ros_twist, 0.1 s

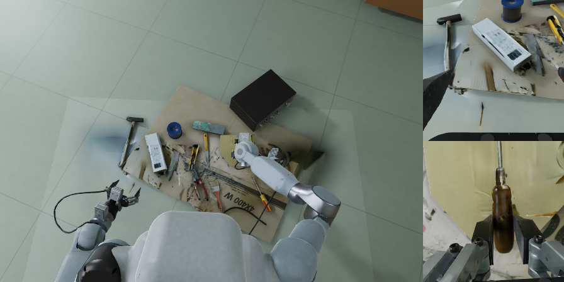R 500 -154 63, 24 1 -97, 2 -100 0, 21. L 300 334 212, 79 -22 -58, -28 -96 -2, 101. Camera 55 -20 1461, 35 1 -94, 5 -100 1

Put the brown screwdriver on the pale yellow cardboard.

right_twist: {linear: {x: 0.001, y: -0.005, z: -0.069}, angular: {x: -0.02, y: -0.01, z: 0.03}}
right_gripper: {position: 0.000}
left_twist: {linear: {x: 0.000, y: 0.000, z: 0.000}, angular: {x: 0.00, y: 0.00, z: 0.00}}
left_gripper: {position: 0.101}
